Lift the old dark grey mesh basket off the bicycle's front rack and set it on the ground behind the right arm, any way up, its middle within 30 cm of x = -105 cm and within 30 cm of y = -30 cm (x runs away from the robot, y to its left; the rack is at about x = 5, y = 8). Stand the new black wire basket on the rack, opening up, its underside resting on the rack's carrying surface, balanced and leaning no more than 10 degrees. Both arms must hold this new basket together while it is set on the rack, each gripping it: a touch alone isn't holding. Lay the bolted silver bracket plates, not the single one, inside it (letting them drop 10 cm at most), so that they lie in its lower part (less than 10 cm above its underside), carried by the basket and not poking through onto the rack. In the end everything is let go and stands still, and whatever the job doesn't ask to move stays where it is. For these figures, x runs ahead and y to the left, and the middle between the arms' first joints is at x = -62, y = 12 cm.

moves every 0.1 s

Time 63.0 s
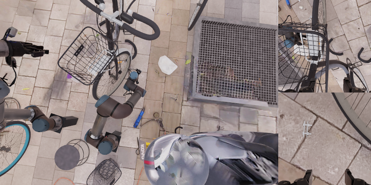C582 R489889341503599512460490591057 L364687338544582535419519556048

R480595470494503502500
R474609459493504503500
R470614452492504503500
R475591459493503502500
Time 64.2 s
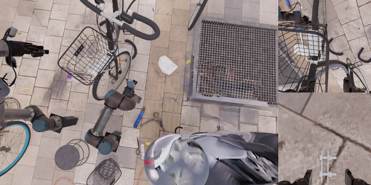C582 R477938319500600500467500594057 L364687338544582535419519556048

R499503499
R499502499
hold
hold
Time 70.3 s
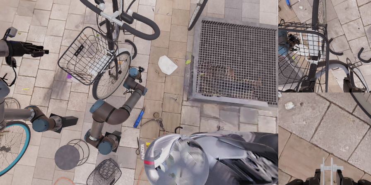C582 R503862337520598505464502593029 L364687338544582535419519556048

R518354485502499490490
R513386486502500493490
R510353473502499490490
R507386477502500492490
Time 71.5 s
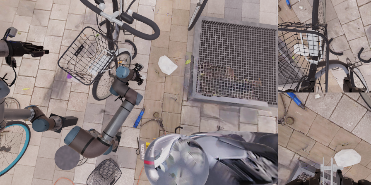C582 R505769314541591510464507593029 L364687338544582535419519556048

R479396434501500492490
R473388421501500491490
R477410434501500493490
R472408425501500492490
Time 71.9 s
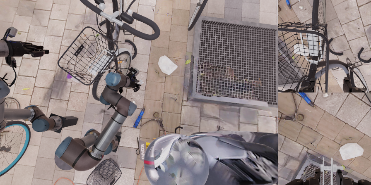C582 R499745298547588510464508593029 L364687338544582535419519556048

R470414423501501492490
R469420423501501492490
R471431430501501493490
R477448445500501495490
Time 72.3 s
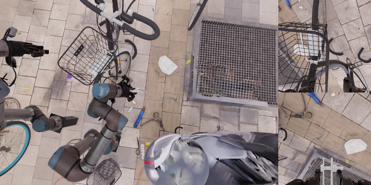C582 R492726280552584511465509593029 L364687338544582535419519556048

R485467463500500497490
R491481478
R496490489
R498495495
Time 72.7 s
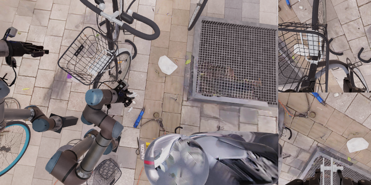C582 R489720274554583511465510593029 L364687338544582535419519556048

R499497497
R500499499
hold
hold
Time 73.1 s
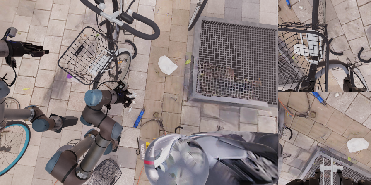C582 R489719273554583511465510593029 L364687338544582535419519556048

hold
R498498506
R489491519500496501490
R475482539501491502490
R457471561501485504490
R436463581501479506490
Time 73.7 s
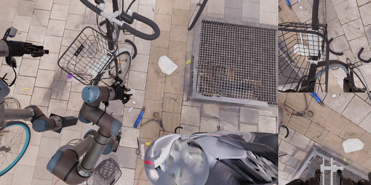C582 R485715280552584515460509591029 L364687338544582535419519556048

R414457596501474507490
R427466577501479506490
R411467580501477506490
R397469578500475507490
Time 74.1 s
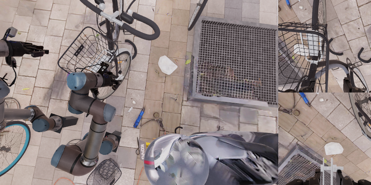C582 R466706301544586525443506582029 L364687338544582535419519556048

R415477561500480505490
R401478561500478506490
R394482555499478506490
R389485550499478506490
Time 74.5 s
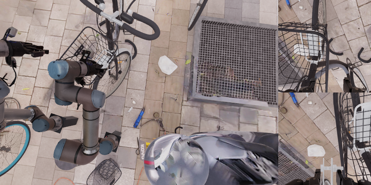C582 R447700314536588531430504571029 L364687338544582535419519556048

R394488541499480506490
R414492530499484505490
R441496518499489503490
R464499510499493502490
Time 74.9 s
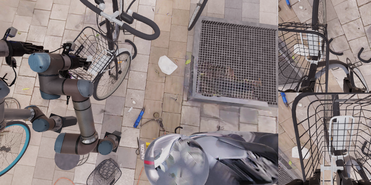C582 R422697324527590536419501559029 L364687338544582535419519556048

R481500505500497501490
R490501503
R495501502
R497501502
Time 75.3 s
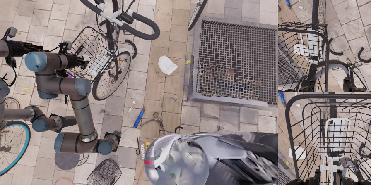C582 R419697325526590536418500557029 L364687338544582535419519556048

R498501501
hold
hold
hold
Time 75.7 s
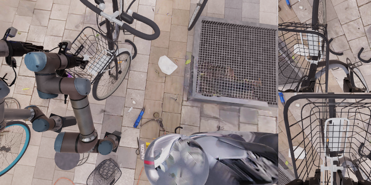C582 R418697325525590536418500557029 L364687338544582535419519556048

hold
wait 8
R499520509496499502490
R496569529488499507490
R492635547478498514490
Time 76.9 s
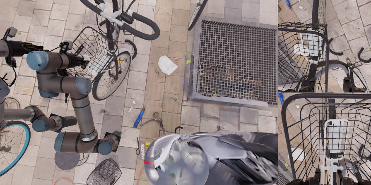C582 R418702327523591533418500557029 L364687338544582535419519556048

R493627544479499513490
R494601533484499511490
R493629530480500514490
R494599521485500511490
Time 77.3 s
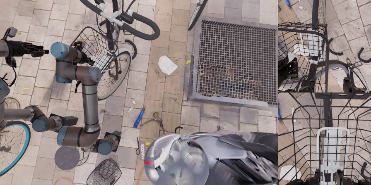C582 R417728336514597520417501556029 L364687338544582535419519556048

R492629520480501514490
R494600513484501511490
R494594509485501511490
R496565505490501507490
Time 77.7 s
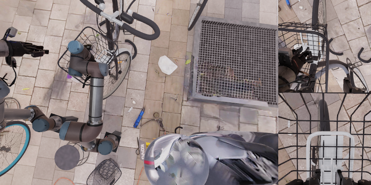C582 R415756340503600504418500557029 L364687338544582535419519556048

R497543503493501505490
R498525501496501503490
R499514501
R499508501
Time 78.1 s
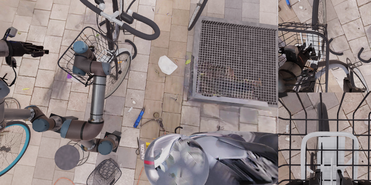C582 R415764341500600500418500557029 L364687338544582535419519556048

R500505501
R500504501
R500502500
hold
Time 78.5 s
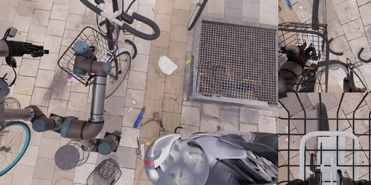C582 R415765341500600499418500557029 L364687338544582535419519556048

hold
hold
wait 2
R500498500501500500527
R500497500501500500527
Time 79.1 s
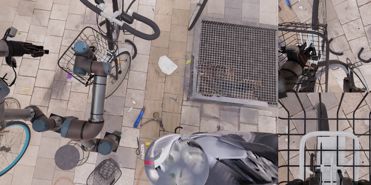C582 R415765341500600499418500558029 L364687338544582535419519556048

R500497500500500500527
R500497500500500500527
R500498500500500500526
R500499500500500500509
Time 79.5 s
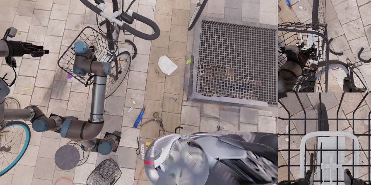C582 R415765341500600500418500558056 L364687338544582535419519556048

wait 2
R500480499503499497500
R502429492511498491500
R503363477521498484500
R501371477520498485500
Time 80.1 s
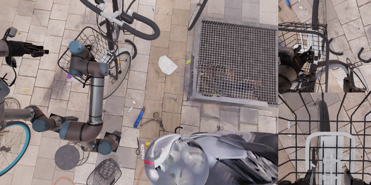C582 R415751339506600507418501557055 L364687338544582535419519556048

R501397479516499489500
R501371463520500486500
R501401469515500490500
R502372452520501487500
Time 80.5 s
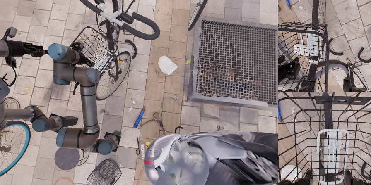C582 R416722333516596522417501556055 L364687338544582535419519556048

R502401460516501490500
R502408459515501491500
R501437470511501494500
R501459480507501496500
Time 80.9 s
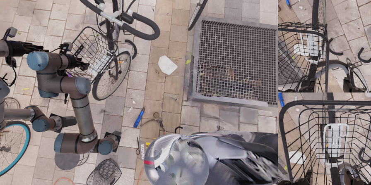C582 R416700324524591534418500557055 L364687338544582535419519556048

R500477488504500498500
R500488493
R499494496
R499497498
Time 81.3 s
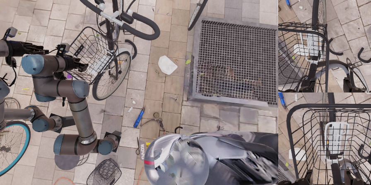C582 R416696322525590536418500557055 L364687338544582535419519556048

R499499499
hold
hold
hold
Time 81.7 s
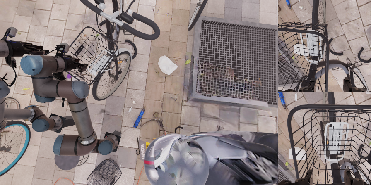C582 R416696321525590536418500557055 L364687338544582535419519556048

hold
hold
hold
hold
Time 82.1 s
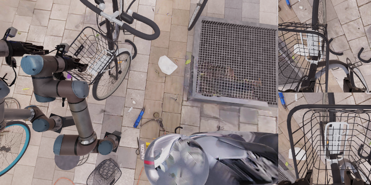C582 R416696321525590536418500557055 L364687338544582535419519556048

hold
hold
hold
hold
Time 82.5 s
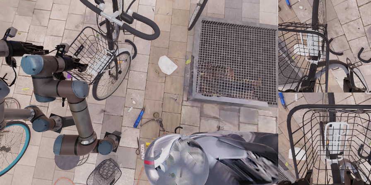C582 R416696321525590536418500557055 L364687338544582535419519556048

hold
hold
hold
hold
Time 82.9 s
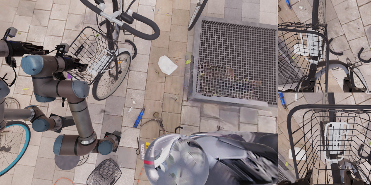C582 R416696321525590536418500557055 L364687338544582535419519556048

done
